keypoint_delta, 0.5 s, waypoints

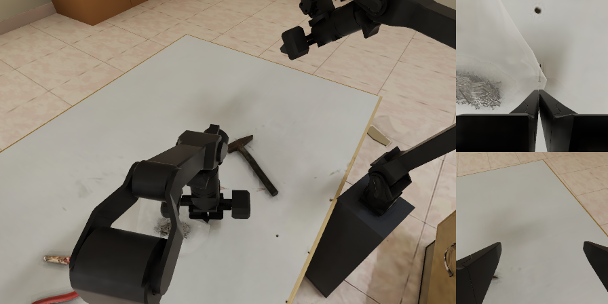R 174 343 667, -44 64 63, 81 -2 59, 86. L -47 592 310, 0 100 -3, 100 0 -2, 0. Camera 625, 0 75 66, 100 0 0

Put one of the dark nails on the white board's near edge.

L505521515512500499487500500
